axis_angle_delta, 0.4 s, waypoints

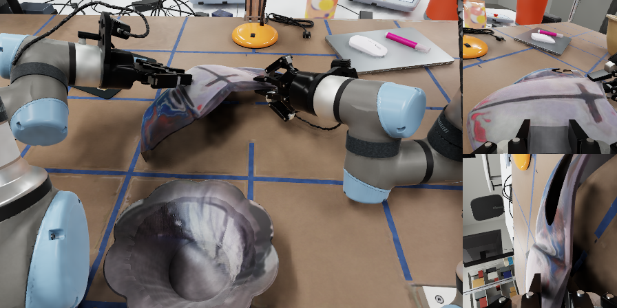R 506 -14 87, 67 66 -34, -33 -15 -93, 22. L 512 153 97, 43 -82 -37, -81 -53 24, 39. Camera -68 11 481, 68 5 -73, 6 -100 -1

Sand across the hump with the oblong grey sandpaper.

right gripper: 0.0
left position: -0.3 0.5 0.0; rotation: 0.37 0.02 0.93 0.1; gripper: 0.0
